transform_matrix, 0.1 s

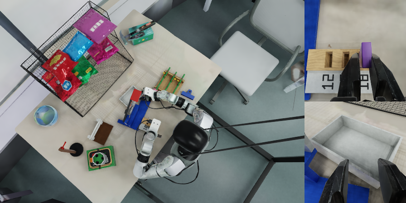R 404 -102 45, 80 42 -44, 46 -89 -1, 35. L 204 -6 76, 17 -65 -74, -97 -25 -1, 10. Camera 93 189 1331, 17 -23 -96, -80 -60 0
right matrix: 0.389 0.464 0.796 0.404 0.195 -0.886 0.421 -0.102 0.900 -0.009 -0.435 0.045; gripper: 0.035
left matrix: 0.181 -0.969 0.170 0.204 -0.721 -0.248 -0.647 -0.006 0.669 -0.005 -0.743 0.076; gripper: 0.010

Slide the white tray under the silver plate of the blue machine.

right matrix: 0.389 0.464 0.796 0.404 0.195 -0.886 0.421 -0.102 0.900 -0.009 -0.435 0.044; gripper: 0.034
left matrix: 0.184 -0.968 0.171 0.205 -0.721 -0.252 -0.646 -0.005 0.668 -0.004 -0.744 0.071; gripper: 0.000
